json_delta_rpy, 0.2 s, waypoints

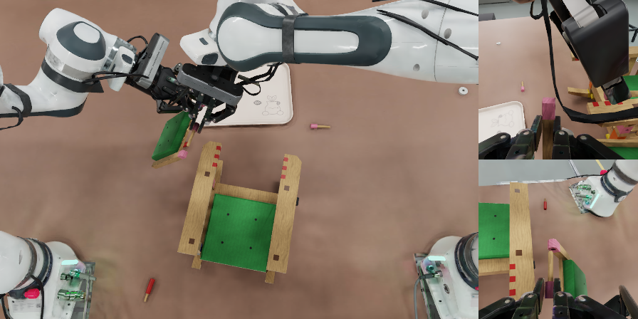R 285 116 278, -44 39 -81, 31 91 27, 12. L 359 122 237, -24 -80 -55, -95 30 -1, 14. Camera -82 7 1034, 35 2 -94, -1 -100 -2

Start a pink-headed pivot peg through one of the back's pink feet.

{"right": {"position": {"x": 3.6, "y": 8.4, "z": -13.9}, "rotation": {"roll": -1.5, "pitch": -1.5, "yaw": 0.1}, "grip": 0.00}, "left": {"position": {"x": -0.2, "y": -0.2, "z": 0.0}, "rotation": {"roll": 0.0, "pitch": -0.1, "yaw": 0.0}, "grip": 0.00}}
